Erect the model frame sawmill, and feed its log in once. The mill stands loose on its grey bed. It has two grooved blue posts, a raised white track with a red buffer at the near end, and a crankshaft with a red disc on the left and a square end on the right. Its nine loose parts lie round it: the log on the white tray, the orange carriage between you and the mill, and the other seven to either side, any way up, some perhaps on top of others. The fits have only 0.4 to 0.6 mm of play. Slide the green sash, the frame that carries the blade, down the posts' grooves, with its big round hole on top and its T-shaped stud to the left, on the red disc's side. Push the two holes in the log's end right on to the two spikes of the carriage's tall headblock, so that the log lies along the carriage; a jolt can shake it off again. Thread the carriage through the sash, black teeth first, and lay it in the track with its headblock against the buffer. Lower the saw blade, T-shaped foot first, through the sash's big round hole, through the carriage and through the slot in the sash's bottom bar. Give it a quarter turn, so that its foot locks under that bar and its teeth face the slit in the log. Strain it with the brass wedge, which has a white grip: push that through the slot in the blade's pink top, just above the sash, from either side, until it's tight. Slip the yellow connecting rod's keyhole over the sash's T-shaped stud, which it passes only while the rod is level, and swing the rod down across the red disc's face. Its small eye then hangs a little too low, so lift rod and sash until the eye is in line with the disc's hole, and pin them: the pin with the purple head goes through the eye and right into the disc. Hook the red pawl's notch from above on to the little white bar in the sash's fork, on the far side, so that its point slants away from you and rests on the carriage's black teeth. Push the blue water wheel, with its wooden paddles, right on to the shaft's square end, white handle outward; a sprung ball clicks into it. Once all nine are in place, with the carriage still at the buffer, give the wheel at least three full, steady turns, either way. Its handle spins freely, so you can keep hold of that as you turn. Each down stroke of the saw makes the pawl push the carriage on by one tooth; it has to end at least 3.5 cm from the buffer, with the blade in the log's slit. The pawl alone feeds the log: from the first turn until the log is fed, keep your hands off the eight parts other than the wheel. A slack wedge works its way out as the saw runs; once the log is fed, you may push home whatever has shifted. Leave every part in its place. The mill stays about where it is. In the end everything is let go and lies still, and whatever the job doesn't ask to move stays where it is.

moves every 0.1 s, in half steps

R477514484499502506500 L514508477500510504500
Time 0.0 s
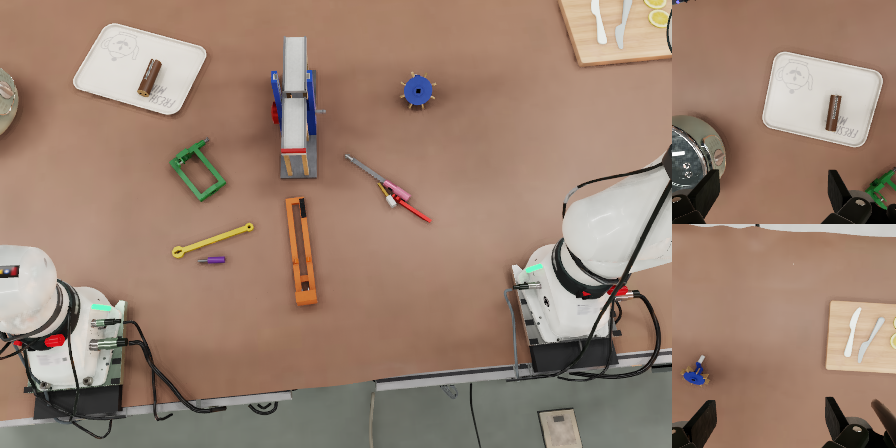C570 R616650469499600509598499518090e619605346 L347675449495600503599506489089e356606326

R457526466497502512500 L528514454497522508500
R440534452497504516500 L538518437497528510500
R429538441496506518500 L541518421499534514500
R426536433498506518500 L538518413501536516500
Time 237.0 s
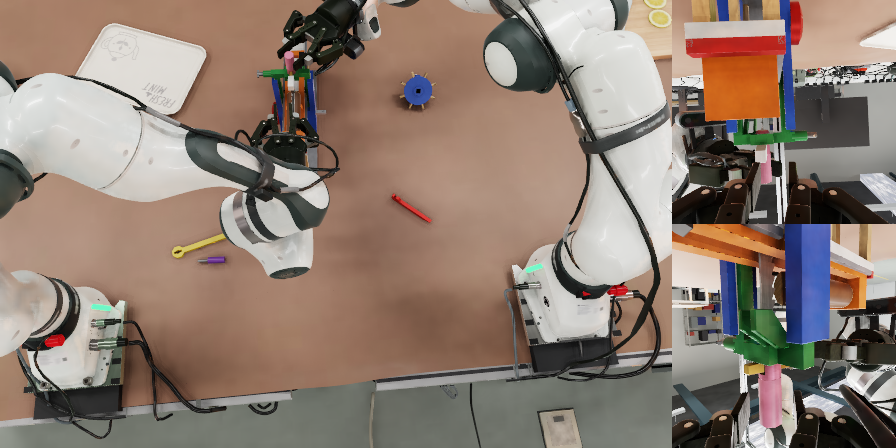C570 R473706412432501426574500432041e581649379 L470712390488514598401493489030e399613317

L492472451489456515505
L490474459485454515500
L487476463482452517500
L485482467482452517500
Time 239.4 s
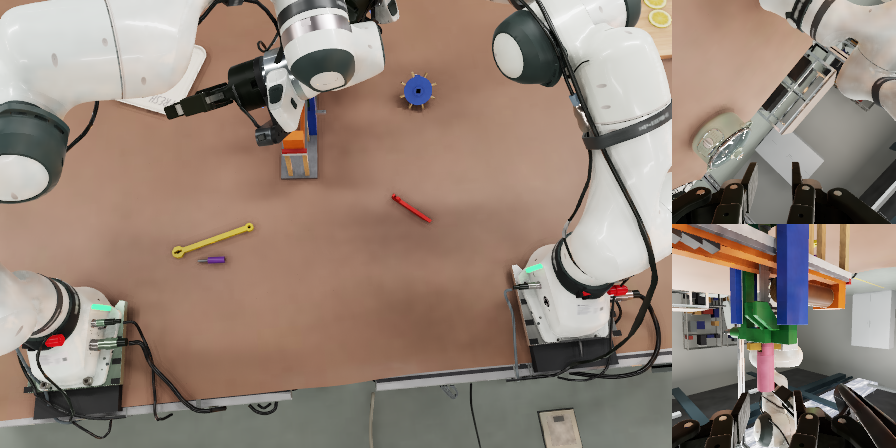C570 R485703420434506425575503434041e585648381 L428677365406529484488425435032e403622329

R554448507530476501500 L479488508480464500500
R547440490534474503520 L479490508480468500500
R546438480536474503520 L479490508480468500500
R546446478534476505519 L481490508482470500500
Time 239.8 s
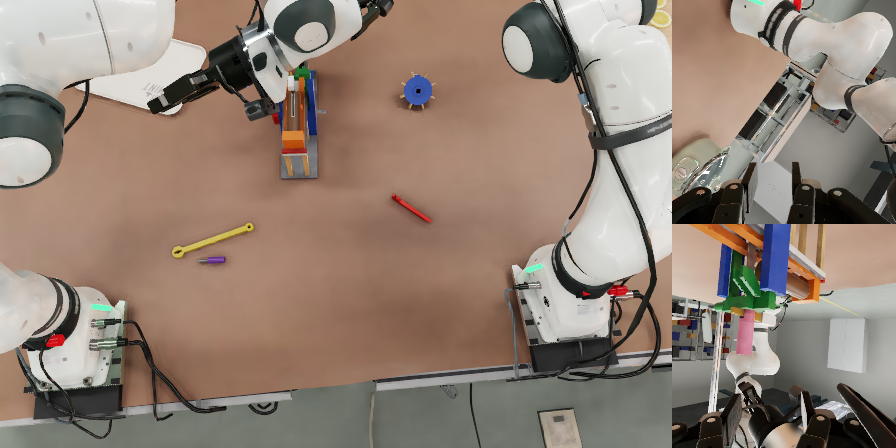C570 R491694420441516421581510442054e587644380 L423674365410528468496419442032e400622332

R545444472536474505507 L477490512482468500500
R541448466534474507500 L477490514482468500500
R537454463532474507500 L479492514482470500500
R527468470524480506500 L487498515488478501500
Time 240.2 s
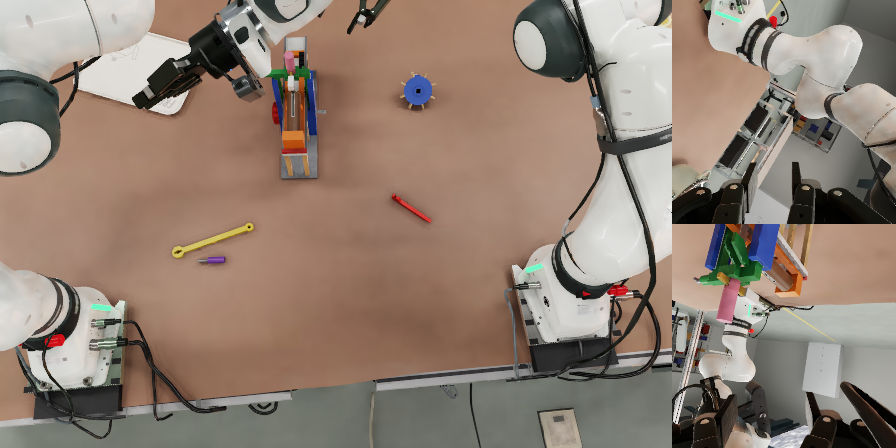C570 R497684415451530418587519455061e588636375 L417670365417525450503413451032e396622336

R521478472519482508500 L491500515490482501500
R519486472515484507500 L495500514490484501500
R519490472515484507500 L495500512490484501500
R518492474513486507500 L495502514492486501500
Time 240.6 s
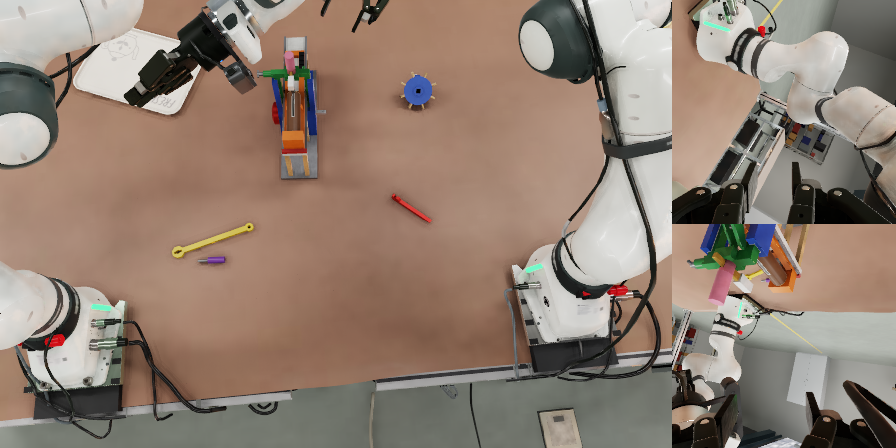C570 R499680412456535418589524462061e588632372 L415669365421523443505410456032e394622338

R516492475511486507500 L497504516494486501500
R516490477512488505500 L497504516494488501500
R514492479510488505500 L499502516496488502500
R514492481510488505500 L499502514496490504500
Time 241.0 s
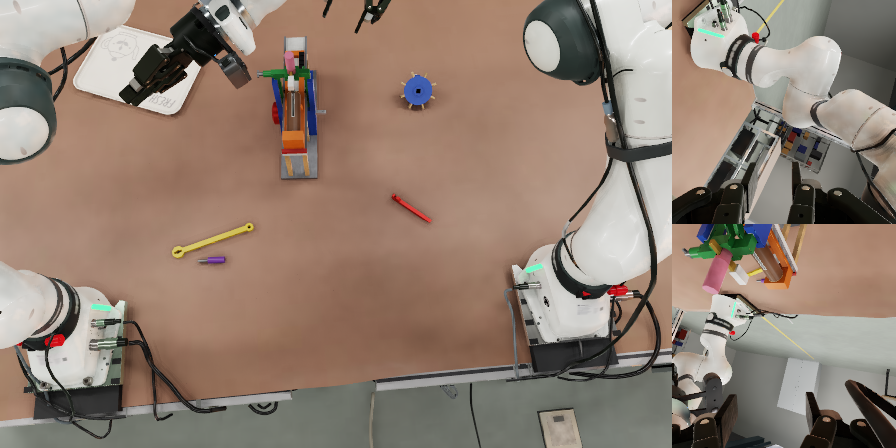C570 R500678409459539418591526467061e589629370 L413668365424523439506409459032e393623339

R514494481509490507500 L499502514496490504500
R511498487507492507500 L501504514498492504500
R511502491506492505500 L503506514498494504500
R509506495504494504500 L505508514
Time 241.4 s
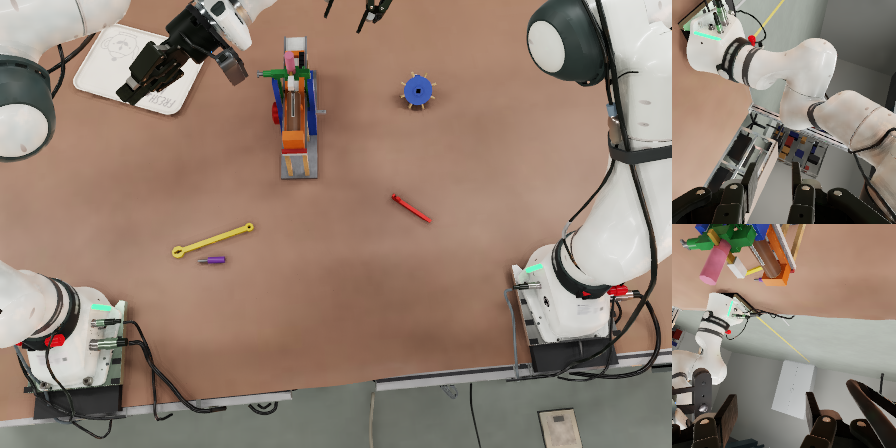C570 R501676408460540418591527469061e589628369 L412668365426522437507408460032e392623339

R506508497504494504500 L507508515
R506508497504494504500 L507508515
R506508497504494504500 L507508515
R504506496502496502500 L507508513
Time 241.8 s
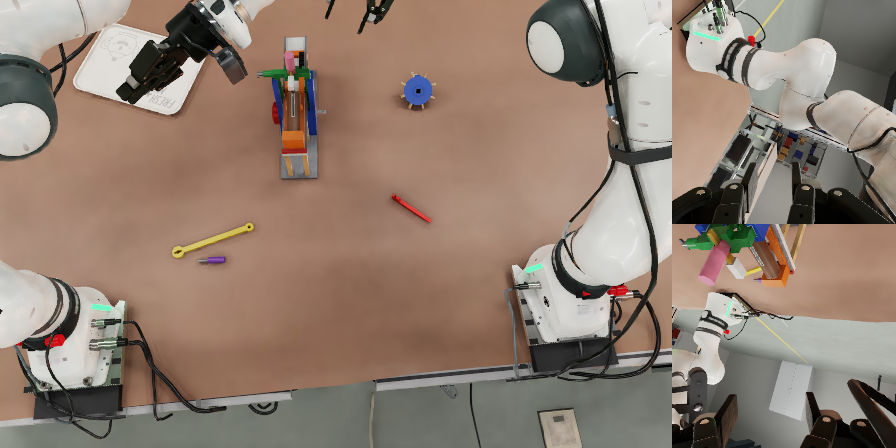C570 R502677408461540417591528470061e589628369 L412668366426521436508408461032e393623340

R502504496 L507508509
L508506505
L506502501
L504498498
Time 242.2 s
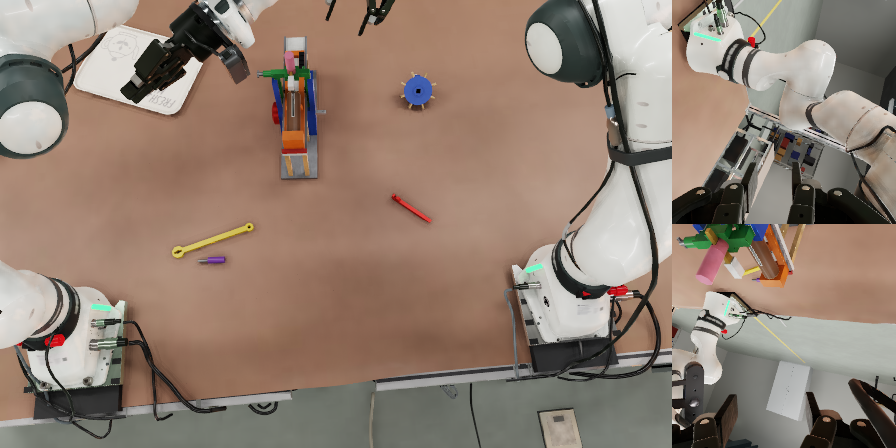C570 R502677407461541417591529471061e588628368 L413669367427520435509408462032e394626342

L500496498
L498494498
L496496500
L494498499
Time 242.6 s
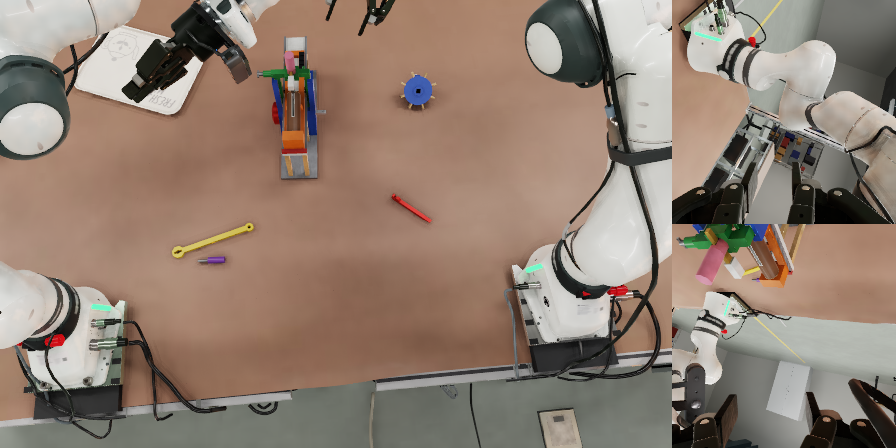C570 R502677407461541417591529471061e588628368 L414669367426520435509408461032e394626342

L494498497
L496498498
L496498498
L496498498
L496500498
L496500498
L496502498
L496502498
L496502498
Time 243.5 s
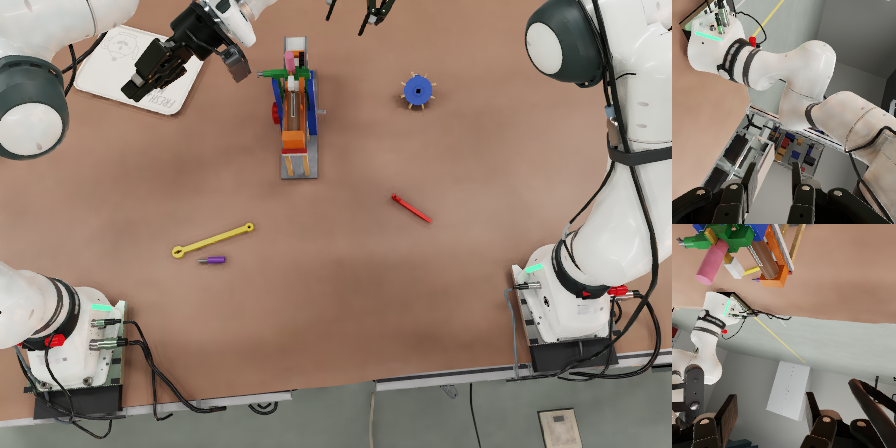C570 R502677407461541417591529471061e588628368 L414669367426520435509409461032e394626341

L496502498
L496502500
R500488474512490503500 L484496503492488495500
R501476448522480506500 L469488505487476493500
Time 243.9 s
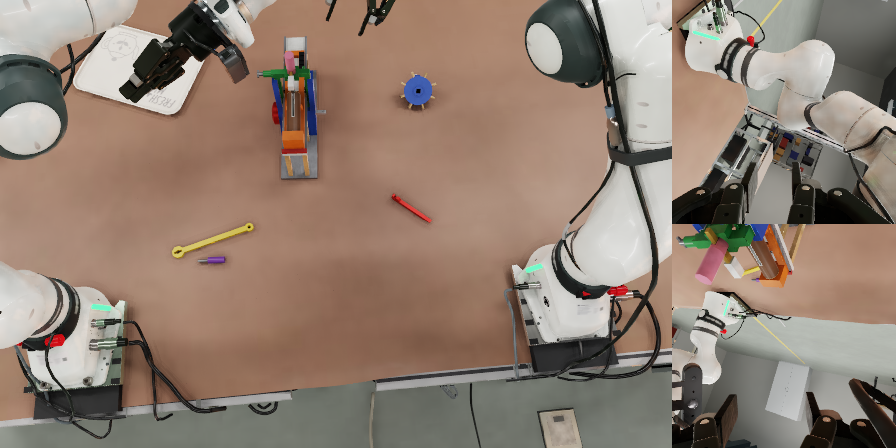C570 R502677407462542417592530473061e588627367 L413668367428520434510408462032e393625342

R501474444524478506500 L469488505485474491500
R491474425528474506500 L461484509483468490500
R481484416531472509500 L459482508479466488500
R482494432525478508500 L470484503483474490500
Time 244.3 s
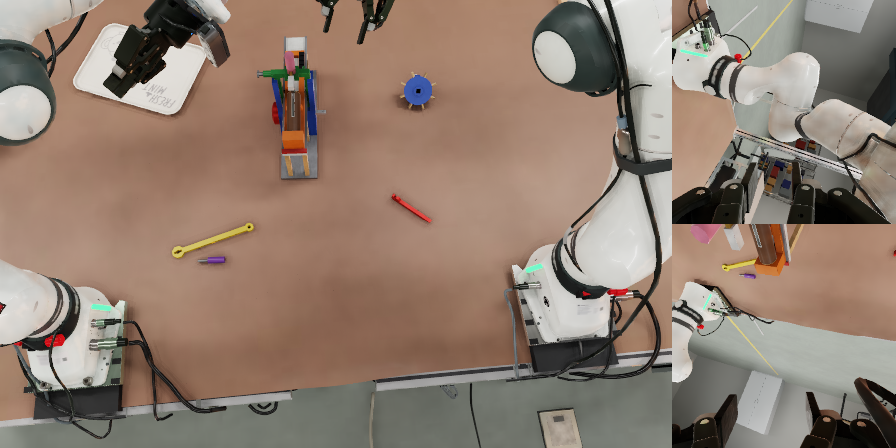C570 R501674397473551418593535490061e587622361 L407667368440517422511405471032e388625345

R472510431527476510500 L469486505481472488500
R466522431529474511500 L469488505479470486500
R469524445525478510500 L476490504483474488500
R461530442525474510500 L471492509481472486500
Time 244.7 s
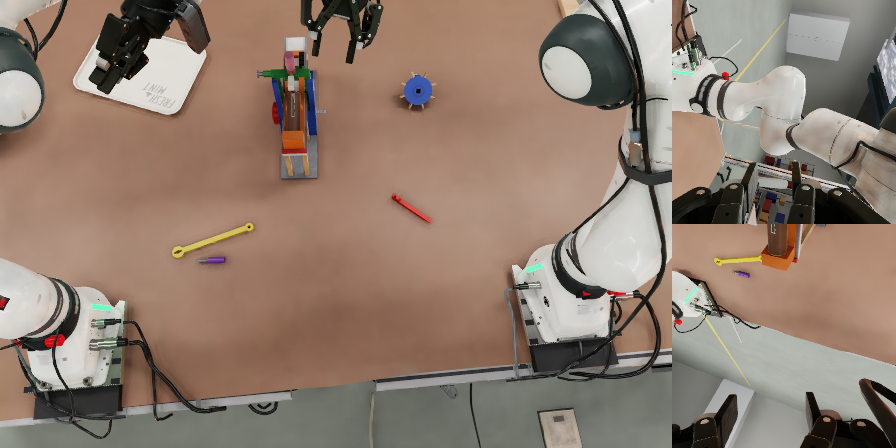C570 R496676387481559422592539507061e586618355 L402666370454513412510403480032e382625347

R455536442527472512500 L469494511481470484500
R460534452525476512500 L475494510483474486500
R454538450525474512500 L473498514483472484500
R452542450527472512500 L474500516482470482500
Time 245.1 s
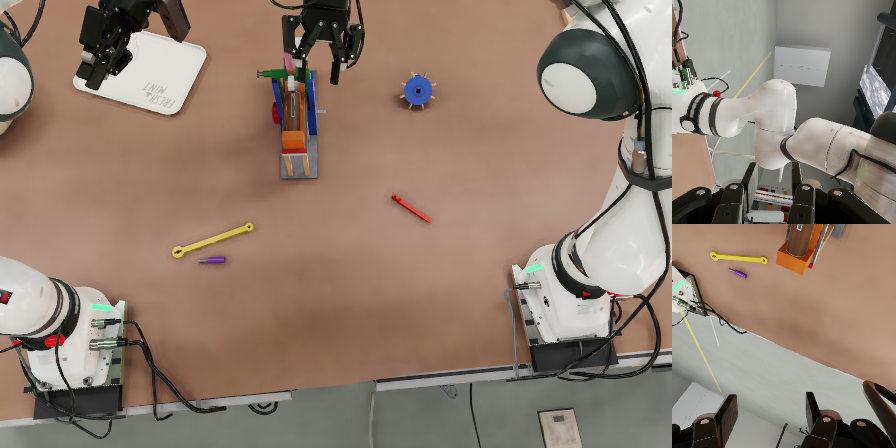C570 R490681379488567427588541523061e583618351 L397665371469510406507401488032e377625350

R458538458525474512500 L480502516483474482500
R452542458525472512500 L480508520483472482500
R448546457527470514500 L482514524484470480500
R451542464523474512500 L486516523483474482500
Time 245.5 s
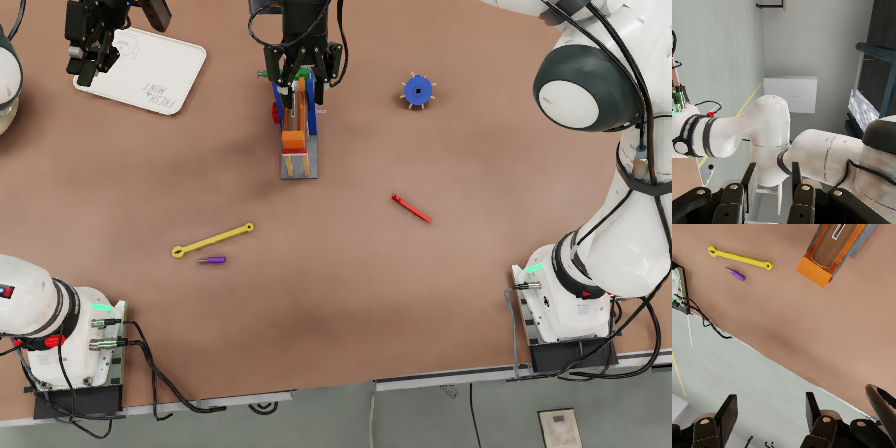C570 R483687371495575434581542541061e580618347 L393665373485505401501400495032e371625351

R445550463523470514500 L488526527484472480500
R441556465523468514500 L489532529486470481500
R444552473521472512500 L494530528488472481500
R438558472521470512500 L495536530490470481500
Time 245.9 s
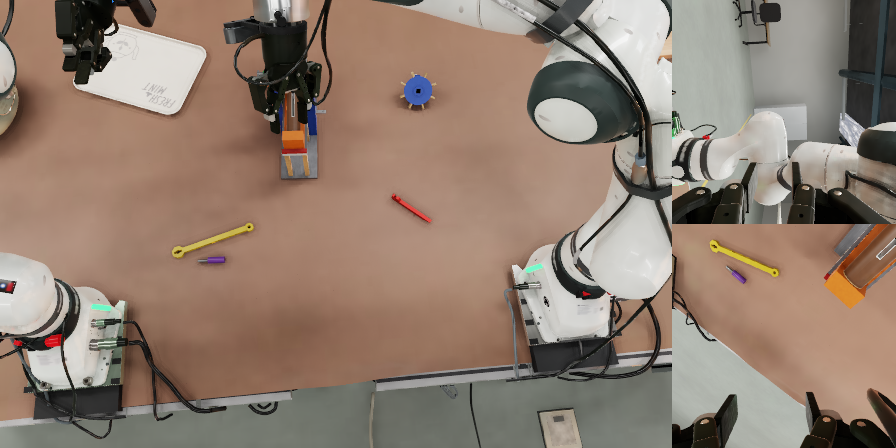C570 R477694365500581441572541556061e576619344 L391668376500499400494400501032e366627354

R434560472523468514500 L499540530490468479500
R438552478521470514500 L502538526492472481500
R432554478521468514500 L503542528492470479500
R428556477521466514500 L505546529492468479500
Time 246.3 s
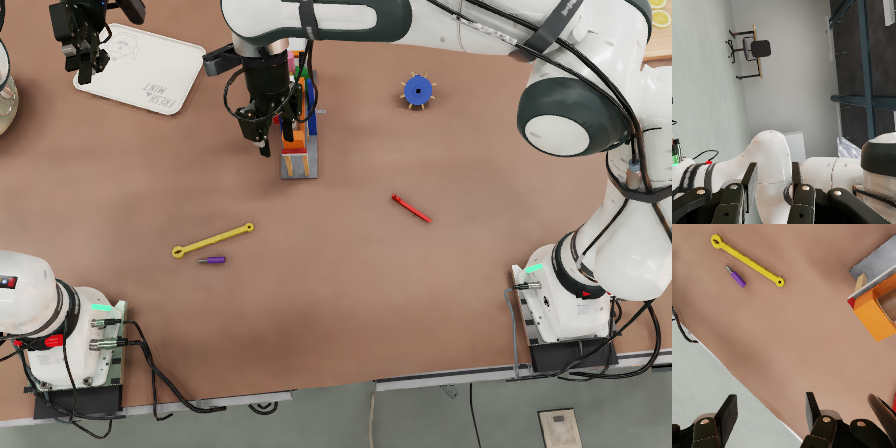C570 R471702360504585448562539568061e572620342 L390671379514494401486401504032e362629356

R431548484519470514500 L506542527494472481500
R425554481521468514500 L506544527494470479500
R421558481521466516500 L510546527494466477500
R429548486519470514500 L510542525496470480500
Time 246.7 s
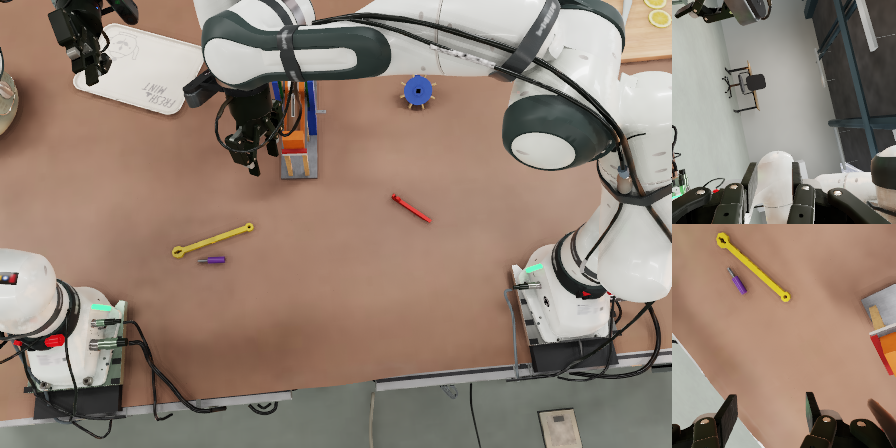C570 R465710356507590457548534581061e567624340 L390676382529489405477403504032e358631358

R425552483519466514500 L510546525496468480500
R421556483519464514500 L512548525498466480500
R427548487517468514500 L514544523498470482500
R421554483517468514500 L514546523498468480500
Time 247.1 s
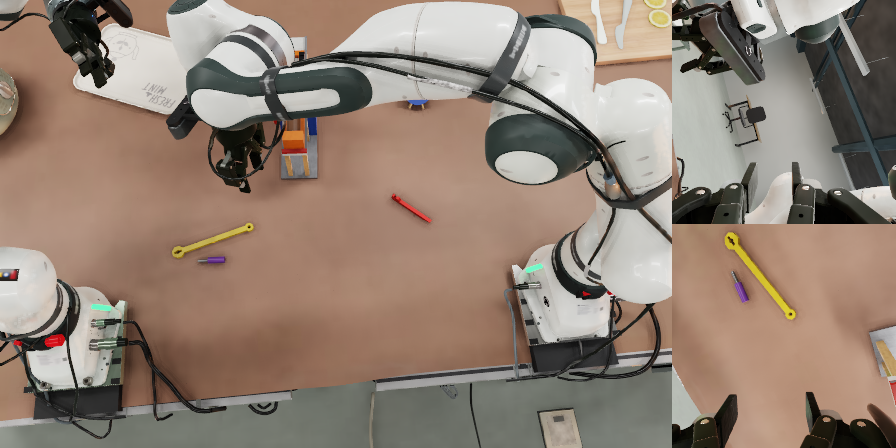C570 R457719351509594468530528591061e561629337 L391682385545483412468405502032e354632358

R419560483519464516500 L516548524500466480500
R427550487515470513500 L514544521500470482500
R425554483517466516500 L514546521500468480500
R421558483517464516500 L516548524502464480500
